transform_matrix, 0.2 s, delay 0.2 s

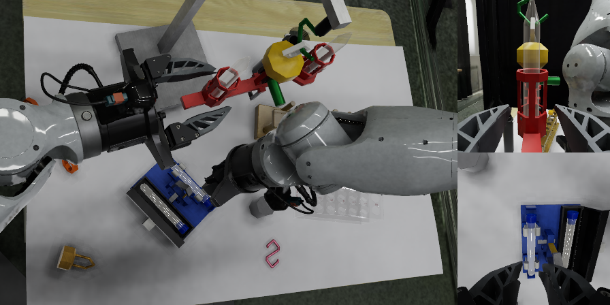R 314 -113 89, 4 21 -98, -65 75 14, 23. L 381 -47 301, 27 -96 0, -96 -27 0, 47. Camera 149 203 924, 22 -38 -90, -10 -93 37
right matrix: -0.760 -0.649 0.042 0.314 -0.628 0.749 0.213 -0.113 -0.170 0.136 -0.976 0.089; gripper: 0.023
left matrix: 0.001 -0.963 0.270 0.381 0.000 -0.270 -0.963 -0.047 1.000 0.001 0.000 0.301; gripper: 0.047

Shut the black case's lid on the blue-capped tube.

right matrix: -0.759 -0.649 0.043 0.314 -0.628 0.748 0.213 -0.113 -0.171 0.134 -0.976 0.089; gripper: 0.024
left matrix: 0.000 -0.963 0.269 0.374 -0.001 -0.269 -0.963 -0.023 1.000 0.000 -0.001 0.301; gripper: 0.049
